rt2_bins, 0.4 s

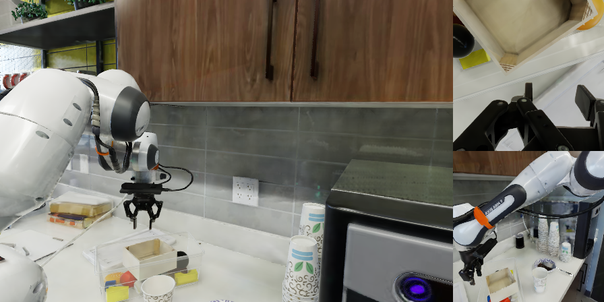R 591 362 156, -4 0 -100, -61 79 2, 52. Camera -65 -410 559, 84 53 -12, 54 -84 3

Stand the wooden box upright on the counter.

0 93 103 125 125 125 182 109
